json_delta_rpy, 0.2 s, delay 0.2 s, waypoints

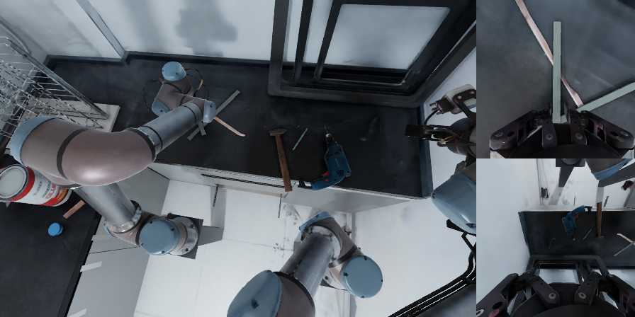R 379 -385 429, 49 -2 -87, 1 100 -1, 87. L 559 371 42, 0 0 -100, 51 -86 0, 32. Camera 76 -4 967, 29 14 -95, 17 -98 -9

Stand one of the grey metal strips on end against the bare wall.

{"left": {"position": {"x": 3.6, "y": 2.7, "z": -8.0}, "rotation": {"roll": 0.1, "pitch": -0.1, "yaw": -0.3}, "grip": 0.36}}
